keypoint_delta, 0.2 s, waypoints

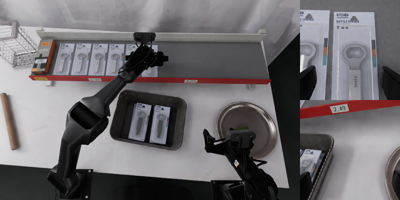R 234 697 179, -21 55 81, 97 22 11, 95. L -19 708 495, 2 84 54, 100 0 -3, 76. Camera 881, -1 92 40, 100 1 0

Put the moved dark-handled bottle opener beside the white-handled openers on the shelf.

R486491514506517491497519481 L468479502494502499503501498
